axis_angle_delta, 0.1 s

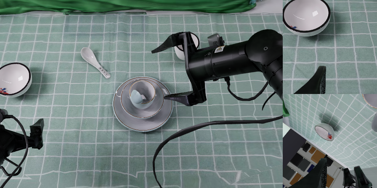R 326 -43 236, 16 75 -65, -81 -28 -52, 98. L 230 296 152, 75 0 -66, 0 -100 0, 98. Camera 22 1 761, 43 1 -90, 3 -100 0

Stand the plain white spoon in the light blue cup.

right position: 0.0 -0.2 0.4; rotation: 0.31 -0.68 -0.66 0.8; gripper: 9.9
left position: 0.0 0.0 0.0; rotation: 0.95 -0.32 -0.01 0.1; gripper: 9.9
